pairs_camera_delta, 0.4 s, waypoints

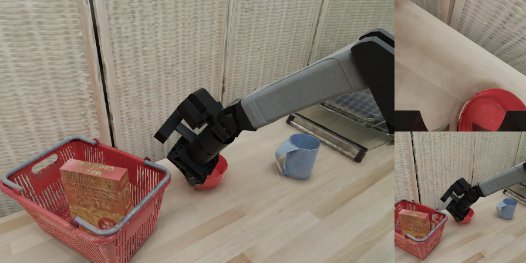R -4 115 706, -45 46 76, 44 -63 64, 32. Camera 497, 1 -86 -51

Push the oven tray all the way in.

position x=-3 y=-50 z=-48 rotation rx=+4.1 ry=-4.6 rz=+4.3 grip=-1
